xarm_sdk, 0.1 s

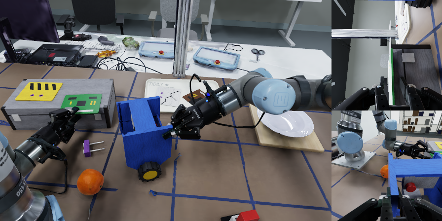R 406 35 179, -31 83 -46, 94 35 -1, 13. L 526 366 115, 95 -33 0, 0 0 -100, 34. Camera -30 24 642, 76 3 -65, 7 -100 4
right.set_servo_cartesian([405.7, 35.3, 179.3, -179.3, -62.5, 109.8])
right.set_gripper_position(130)
left.set_servo_cartesian([526.5, 365.8, 114.6, -90.2, -0.1, -109.0])
left.set_gripper_position(329)

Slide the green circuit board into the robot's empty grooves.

right.set_servo_cartesian([405.6, 35.2, 179.3, -179.2, -62.6, 109.8])
right.set_gripper_position(3)
left.set_servo_cartesian([530.7, 364.9, 114.6, -90.1, 0.0, -108.9])
left.set_gripper_position(326)
